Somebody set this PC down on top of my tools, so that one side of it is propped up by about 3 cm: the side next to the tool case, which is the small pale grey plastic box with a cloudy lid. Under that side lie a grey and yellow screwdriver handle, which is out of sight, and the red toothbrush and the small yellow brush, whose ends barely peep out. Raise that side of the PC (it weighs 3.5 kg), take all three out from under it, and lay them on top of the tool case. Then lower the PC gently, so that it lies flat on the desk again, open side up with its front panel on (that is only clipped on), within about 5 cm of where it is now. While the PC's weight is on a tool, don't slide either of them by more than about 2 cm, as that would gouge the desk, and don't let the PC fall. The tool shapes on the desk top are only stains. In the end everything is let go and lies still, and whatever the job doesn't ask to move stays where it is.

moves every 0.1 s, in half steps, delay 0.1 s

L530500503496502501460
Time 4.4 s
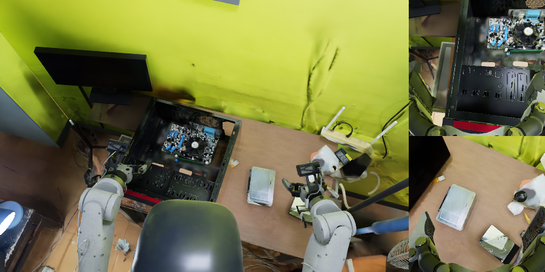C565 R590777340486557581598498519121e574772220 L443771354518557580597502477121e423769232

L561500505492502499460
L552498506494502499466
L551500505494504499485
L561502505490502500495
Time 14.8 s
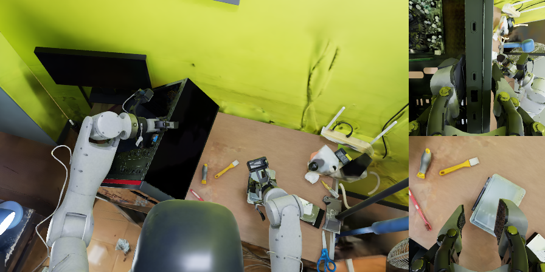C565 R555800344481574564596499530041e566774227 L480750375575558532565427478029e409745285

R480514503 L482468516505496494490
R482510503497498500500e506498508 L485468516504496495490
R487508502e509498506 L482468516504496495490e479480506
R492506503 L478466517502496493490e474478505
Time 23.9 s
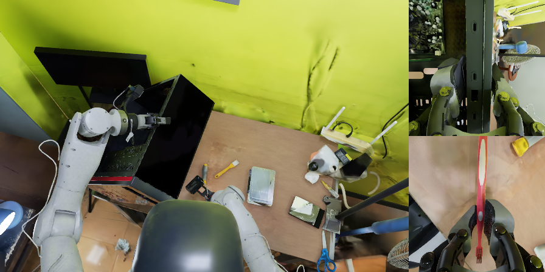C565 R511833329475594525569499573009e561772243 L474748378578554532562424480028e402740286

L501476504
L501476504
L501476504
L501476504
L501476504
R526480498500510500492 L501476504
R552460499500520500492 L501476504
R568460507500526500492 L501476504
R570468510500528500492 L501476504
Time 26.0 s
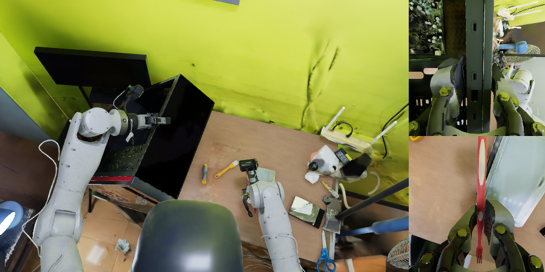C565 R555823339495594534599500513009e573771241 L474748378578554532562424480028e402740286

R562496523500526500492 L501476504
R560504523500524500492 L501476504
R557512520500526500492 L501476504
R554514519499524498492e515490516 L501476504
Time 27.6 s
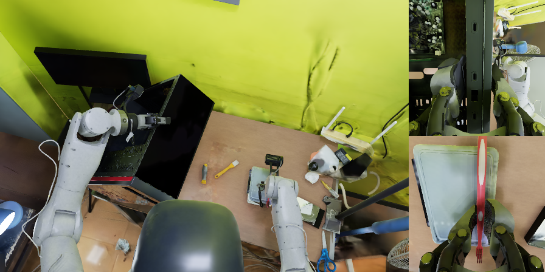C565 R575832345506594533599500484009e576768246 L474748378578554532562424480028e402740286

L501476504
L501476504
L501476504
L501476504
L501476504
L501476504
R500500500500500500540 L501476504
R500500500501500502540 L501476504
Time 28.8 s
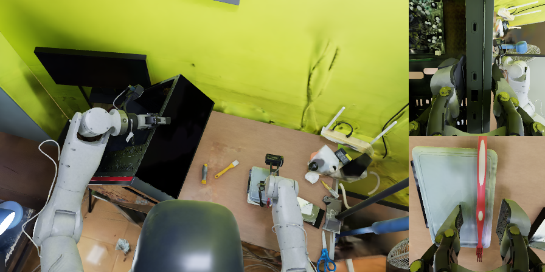C565 R576832346506594534599500484047e577768246 L474748378578554532562424480028e402740286

L501476504
L501476504
R499470498 L501476504
R496442495 L501476504
R472442513503508500500 L501476504
R449462525502516503500 L501476504
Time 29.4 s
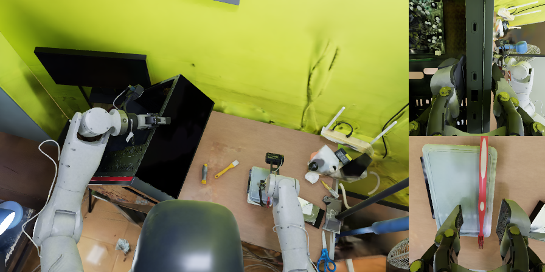C565 R575826345507594533598499482047e577768246 L474748378578554532562424480028e402740286

R434474529502512506500 L501476504
R434488532504512505500e471496534 L501476504
R432504533502516503500e466494538 L501476504
R426512535501516504500 L501476504
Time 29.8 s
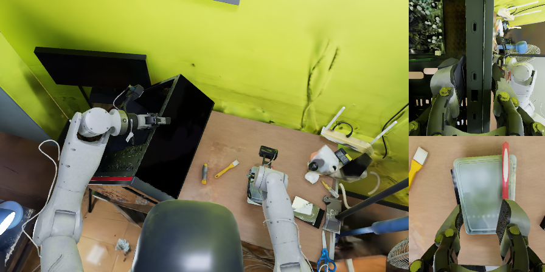C565 R564822350508594534596502471047e572767252 L474748378578554532562424480028e402740286

R451506524500508503500 L501476504
R452506523501508502500 L501476504
R447512529501514502500 L501476504
R425514533501514504500 L501476504
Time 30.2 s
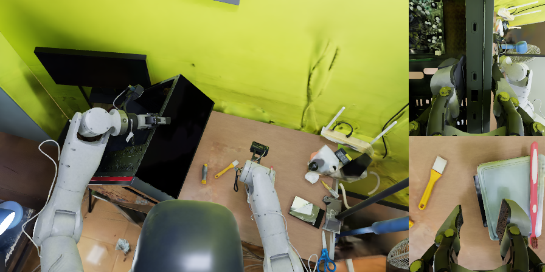C565 R554824355510594533593503462047e565766257 L474748378578554532562424480028e402740286

R450506523501508504500 L501476504
R451512521502506503500 L501476504
R454522525501508502500 L501476504
R444524522500506503500 L501476504
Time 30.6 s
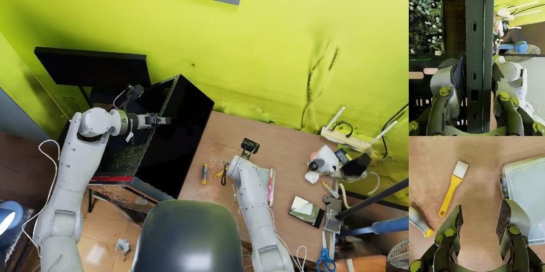C565 R545827360511594534590505456047e556765262 L474748378578554532562424480028e402740286

R454516519500506503500 L501476504
R471508511e460488513 L501476504
R477510510e464490509 L501476504
R475514506 L501476504
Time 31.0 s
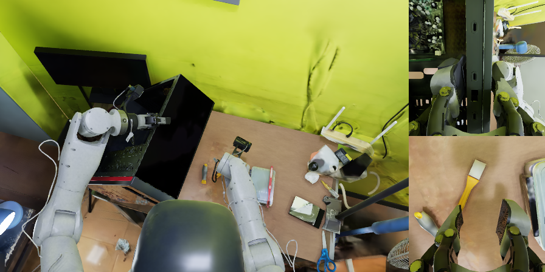C565 R538830363512594533588506453047e549762266 L474748378578554532562424480028e402740286

R476516505 L501476504
R483510508 L501476504
R485508506500502500500 L501476504
R485506506 L501476504
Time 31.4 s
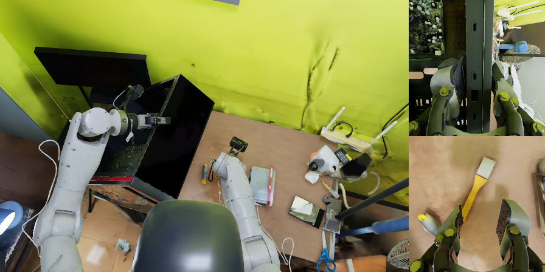C565 R535833364511594533588506452047e545760268 L474748378578554532562424480028e402740286

R485506506 L501476504
R488506507 L501476504
R491506504 L501476504
R492502503 L501476504
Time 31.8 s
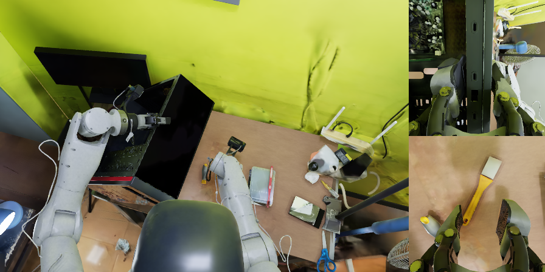C565 R533835365512594533587506452047e543759269 L474748378578554532562424480028e402740286

R496498501 L501476504
R497498502 L501476504
R497498502 L501476504
L501476504
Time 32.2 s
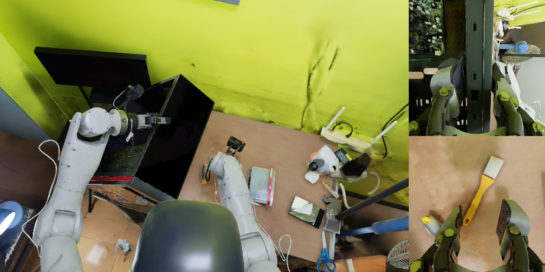C565 R532835365512594533587506452047e543758270 L474748378578554532562424480028e402740286

L501476504
L501476504
L501476504
R500506500 L501476504
R499512498 L501476504
R498514497 L501476504
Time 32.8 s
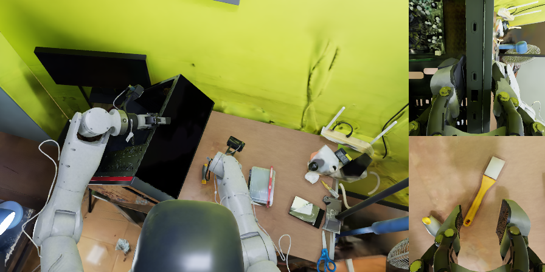C565 R532835365512594533588506452047e543758270 L474748378578554532562424480028e402740286

R499510498 L501476504
R500510500 L501476504
R500512500 L501476504
R499516498 L501476504
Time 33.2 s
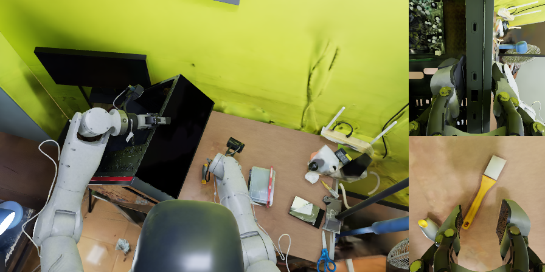C565 R532838365512594533588506452047e542758271 L474748378578554532562424480028e402740286

R499514498 L501476504
R500514500 L501476504
R500514503 L501476504
R500514503 L501476504
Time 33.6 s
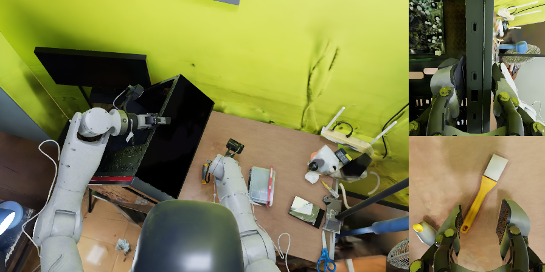C565 R532841365512594533588506452047e542757272 L474748378578554532562424480028e402740286

R498512501 L501476504
R500512500 L501476504
R500514500 L501476504
R500514500 L501476504
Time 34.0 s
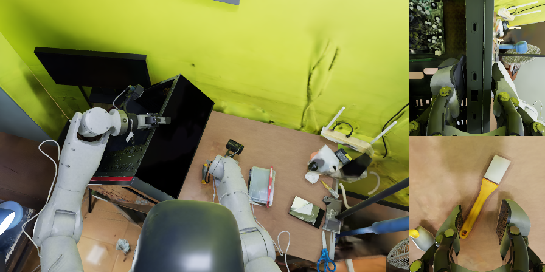C565 R532843365512594533588506452047e541755273 L474748378578554532562424480028e402740286

R500512500 L501476504
R500500500 L501476504
R500500500500500500500 L501476504
L501476504
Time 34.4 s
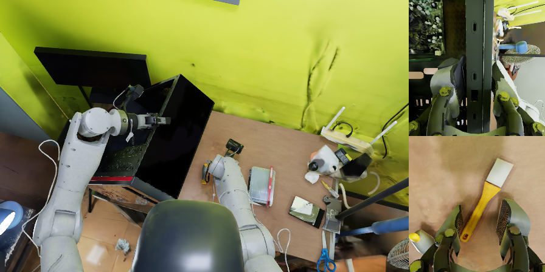C565 R532844366512593534588506452048e541753275 L474748378578554532562424480028e402740286

L501476504
L501476504
L501476504
L501476504
L501476504
L501476504
R500500500500500500460 L501476504
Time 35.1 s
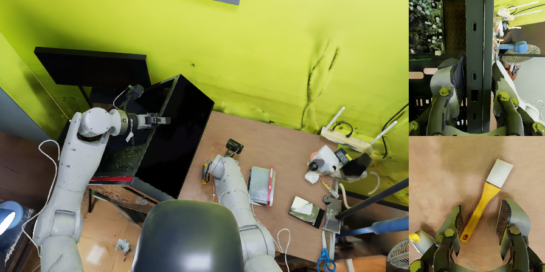C565 R532844367512593534588506452048e541753275 L474748378578554532562424480028e402740286

R500500500500500500460 L501476504
R500500500500500500465 L501476504
R500500500500500500484 L501476504
R500502497500500500490 L501476504
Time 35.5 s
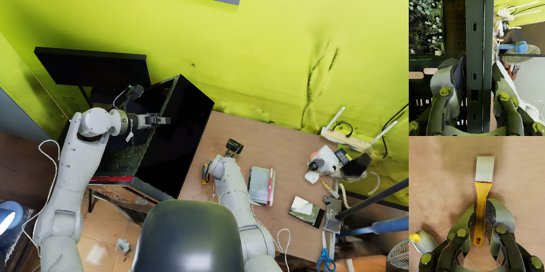C565 R532844367512593534588507452011e541753275 L474748378578554532562424480028e402740286

R500502497500500500490 L501476504
R502502499500500500490 L501476504
R506480498 L501476504
R510458497 L501476504
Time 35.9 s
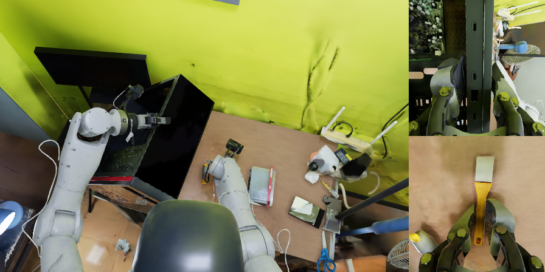C565 R532843366511593534588507452011e541754274 L474748378578554532562424480028e402740286

R514444502 L501476504
R514444502 L501476504
R510466503 L501476504
R506486505 L501476504
